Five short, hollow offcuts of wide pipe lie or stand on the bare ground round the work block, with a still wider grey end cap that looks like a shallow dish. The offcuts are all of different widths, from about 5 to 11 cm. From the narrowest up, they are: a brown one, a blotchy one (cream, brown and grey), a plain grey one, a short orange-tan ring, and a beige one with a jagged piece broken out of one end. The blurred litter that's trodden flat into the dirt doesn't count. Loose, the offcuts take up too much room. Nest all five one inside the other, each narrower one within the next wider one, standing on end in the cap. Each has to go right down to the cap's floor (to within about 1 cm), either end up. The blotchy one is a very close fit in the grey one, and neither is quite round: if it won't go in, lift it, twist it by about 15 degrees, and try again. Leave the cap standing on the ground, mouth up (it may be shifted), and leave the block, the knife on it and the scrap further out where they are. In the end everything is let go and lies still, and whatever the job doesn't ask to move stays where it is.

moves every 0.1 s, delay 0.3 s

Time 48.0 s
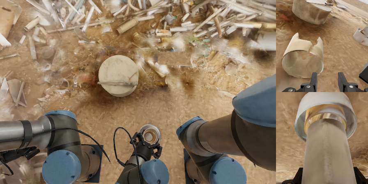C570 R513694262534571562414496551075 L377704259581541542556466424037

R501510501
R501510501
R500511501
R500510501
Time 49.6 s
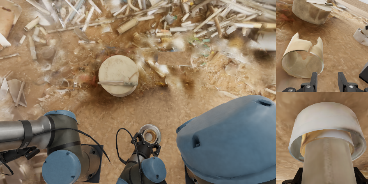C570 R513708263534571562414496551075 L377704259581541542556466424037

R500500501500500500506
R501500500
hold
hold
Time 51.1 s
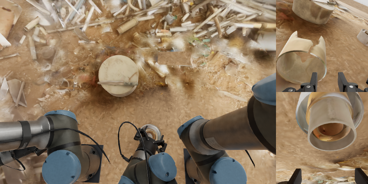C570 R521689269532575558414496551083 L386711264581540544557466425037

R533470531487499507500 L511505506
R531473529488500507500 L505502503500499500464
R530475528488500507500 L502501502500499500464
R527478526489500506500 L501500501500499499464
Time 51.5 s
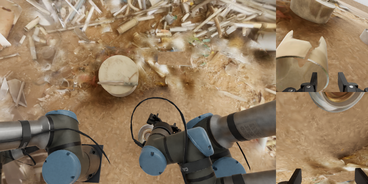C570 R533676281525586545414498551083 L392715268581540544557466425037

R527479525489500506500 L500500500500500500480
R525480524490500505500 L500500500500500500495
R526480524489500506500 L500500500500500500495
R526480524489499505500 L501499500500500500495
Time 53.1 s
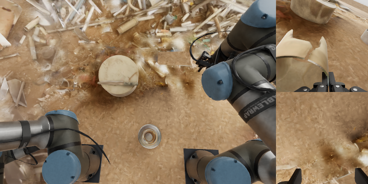C570 R574646318500600500414500551083 L392715268580539544558466426006

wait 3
L503490502
L506480503
L516461509
L524450515
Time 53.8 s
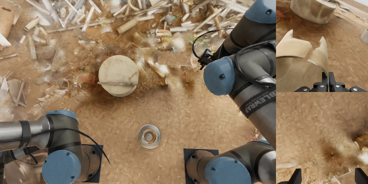C570 R575645318500600500414500551083 L393714268580540544558466426006

L533443521499503502495
L535444523498506504495
L539448523496511507495
L539451522496514510495
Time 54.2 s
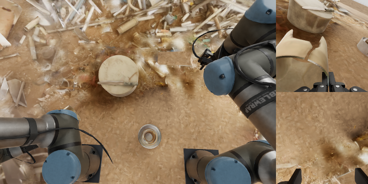C570 R575645318500600500414500551083 L400698273581540544557466426006

L541457519495517513495
L540460517495519514495
L540466514495520516495
L538468512496522517495
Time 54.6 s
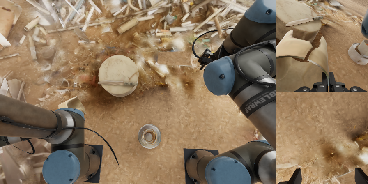C570 R575645318500600500414500551083 L414679280581551528548469418006

L538473509498522518495
L537474508498523518495
L536479505500523519495
L535480504500524519495
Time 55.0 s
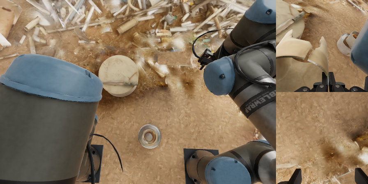C570 R575645318500600500414500551083 L429668285573569504531472409006

L535484501502523519495
L534485501503523519495
L533489498505523519495
L533490498505524518495
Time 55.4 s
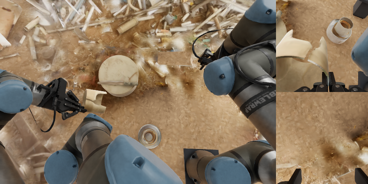C570 R575645318500600500414500551083 L442660286553584485509477403006

L533493496506523518495
L533494495507523517495
L532497493509523516495
L532498491510523515495
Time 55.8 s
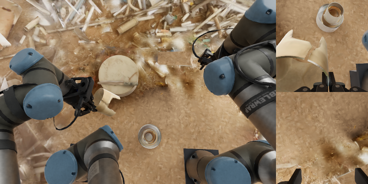C570 R575645318500600500414500551083 L455657285526594479484483403006

L532501490511522515495
L533503488511522515495
L533506486511522514495
L533508484512522513495
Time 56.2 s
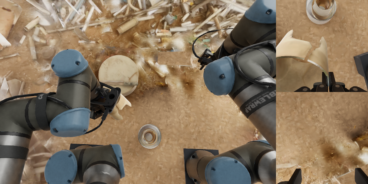C570 R575645318500600500414500551083 L466656282501599488460490409006

L533510482513521511495
L534512481513521510495
L534515479513520509495
L535518477514520509495
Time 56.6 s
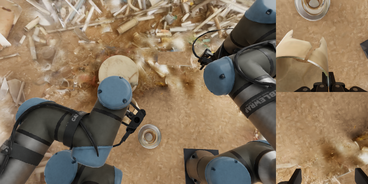C570 R575645318500600500414500551083 L478659276484598506437494422006

L536522473514519508495
L537524470513518507495
L535527470509513505495
L533528471506508503495
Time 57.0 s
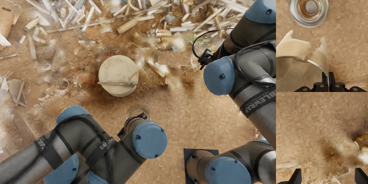C570 R575645318500600500414500551083 L491665268477593528420499440005

L524524480502503501495
L518517487
L509508495
L505503497
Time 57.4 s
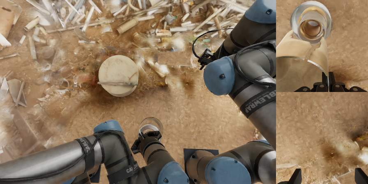C570 R575645318500600500414500551083 L502674258477589539413500450005

hold
hold
hold
L499502499
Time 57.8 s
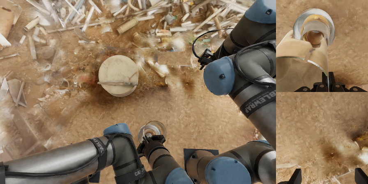C570 R575645318500600500414500551083 L504676257477589539413500450005

L496504497
L493507496499500499495
L492507495
L492507496
L492507496
L495508497
L497509498
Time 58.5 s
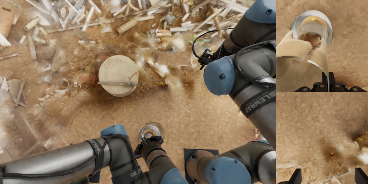C570 R575645318500600500414500551083 L502679255478590538413500450005

L499510499
L498510499
L498510500
L498510500
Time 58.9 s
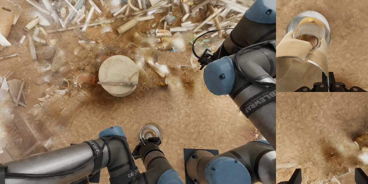C570 R575645318500600500414500551083 L501681255478590539413501450005

L498511500
L498511499
L498511499
L499510499
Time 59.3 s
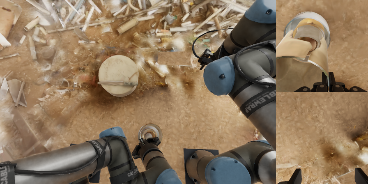C570 R575645318500600500414500551083 L500685255479590539413501450005

L499510500
L498510500
L498511500
L499511500
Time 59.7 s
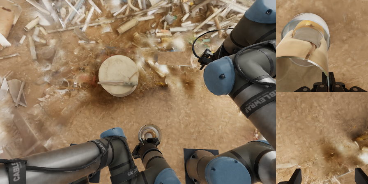C570 R575645318500600500414500551083 L500688254478590539413501450005

L499511500
L499511500
L498511500
L499511500
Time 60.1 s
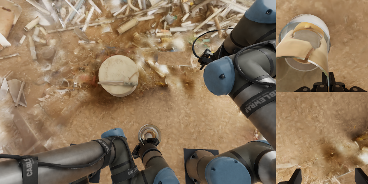C570 R575645318500600500414500551083 L500692254479590539413501450005

L499511500
L499511500
L498511500
L498511500
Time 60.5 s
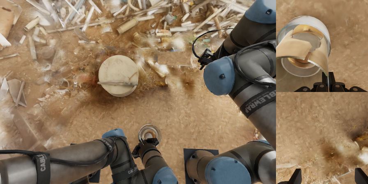C570 R575645318500600500414500551083 L500695255479590539413501450005

L499508500
L499504500
hold
hold
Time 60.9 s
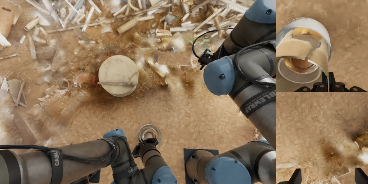C570 R575645318500600500414500551083 L500699255479590539413501450005

L499500500499500500514
L499500500499500500509
L499500500500500500509
hold
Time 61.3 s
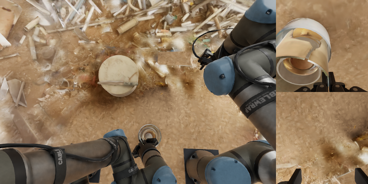C570 R575645318500600500414500551083 L500700255478590538413500450005

L500495500
L500490499
L501480499
L502473499
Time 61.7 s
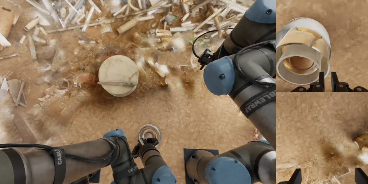C570 R575645318500600500414500551083 L499699255478590538413500450014

L503466500
L502465500
L502466500
L502468499
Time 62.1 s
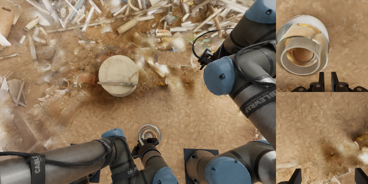C570 R575645318500600500414500551083 L499691254478590538413500450014

L502475499
L501482499
L501491500
L501496500
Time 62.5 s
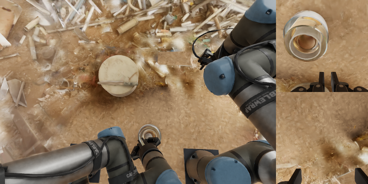C570 R575645318500600500414500551083 L500679254478590538413500450014

hold
hold
hold
hold
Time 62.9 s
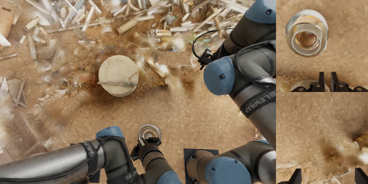C570 R575645318500600500414500551083 L500677254478590538413500450014

hold
hold
hold
hold
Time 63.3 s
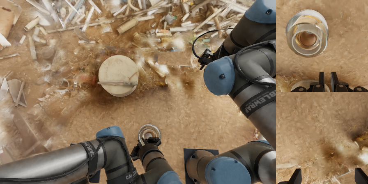C570 R575645318500600500414500551083 L500677254478590538413500450014

hold
hold
hold
hold
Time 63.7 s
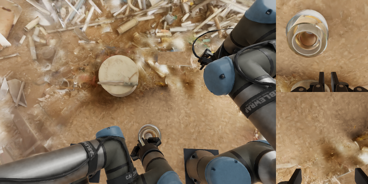C570 R575645318500600500414500551083 L500677254478590538413500450014

hold
hold
hold
hold
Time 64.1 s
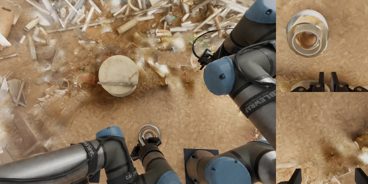C570 R575645318500600500414500551083 L500677254478590538413500450014

done
